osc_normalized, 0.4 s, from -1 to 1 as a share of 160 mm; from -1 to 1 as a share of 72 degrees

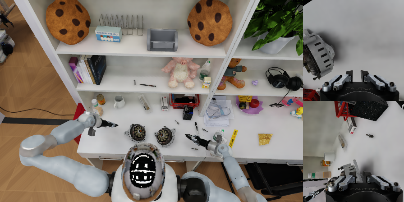R 421 -268 118, 53 72 -44, -17 -42 -89, 18. L 482 268 107, 34 -49 -81, 36 86 -37, 19. Camera -143 -26 1368, 57 2 -82, 5 -100 1

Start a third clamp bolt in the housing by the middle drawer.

[-0.018, -0.147, -0.057, -0.066, -0.171, 0.138, 0.63, 0.002, 0.004, -0.003, -0.212, 0.305, 0.505, 0.62]
